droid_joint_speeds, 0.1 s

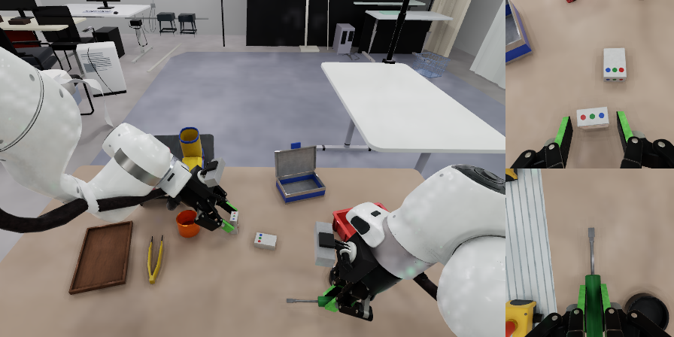R joints 61 -38 -27 -173 -1 153 -44, 253 -148 66, 4 36 -93, 99 -10 0, 19. L joints -35 12 12 -127 -68 131 127, 484 64 39, -7 -70 -71, -100 10 0, 58. Camera -19 15 599, 79 -1 -61, -1 -100 1

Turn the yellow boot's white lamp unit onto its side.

[0.00, 0.00, 0.00, 0.00, 0.00, 0.00, 0.00, 1.00, -0.06, -0.15, 0.00, 0.00, 0.39, 0.10, -0.41, 0.34]
